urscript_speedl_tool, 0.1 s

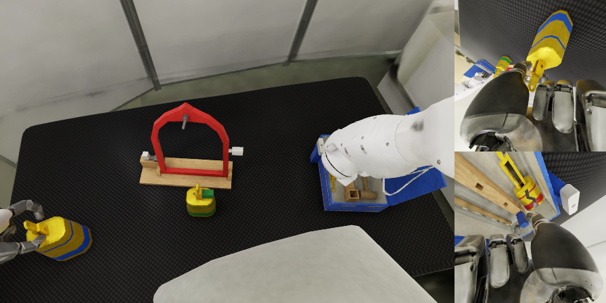R 350 726 395, -4 97 25, -99 0 -14, 27, tips -44 -77 199, -39 -110 198, -20 -77 99, -1 -80 93, 17 -86 82. L -409 627 146, 32 94 14, -40 0 92, 37, tips -48 73 198, -46 120 198, -21 76 101, -1 78 95, 16 83 83. Camera 780, 0 88 47, 100 0 0

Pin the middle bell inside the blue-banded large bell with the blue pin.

speedl(in_tool([0.000, 0.000, 0.000, -0.03, -0.01, 0.00]), a=5) # right
rq_move(255) # right
set_thumb([0.033, -0.069, -0.031]) # right
set_index([0.019, 0.051, -0.022]) # right
set_middle([0.000, 0.000, 0.000]) # right
set_ring([0.000, 0.000, 0.000]) # right
set_little([0.000, 0.000, 0.000]) # right
speedl(in_tool([0.000, 0.000, 0.000, 0.07, 0.02, -0.03]), a=5) # left
rq_move(255) # left
set_thumb([0.058, 0.113, -0.045]) # left
set_index([0.047, -0.121, -0.045]) # left
set_middle([0.000, 0.000, 0.000]) # left
set_ring([0.000, 0.000, 0.000]) # left
set_little([0.000, 0.000, 0.000]) # left
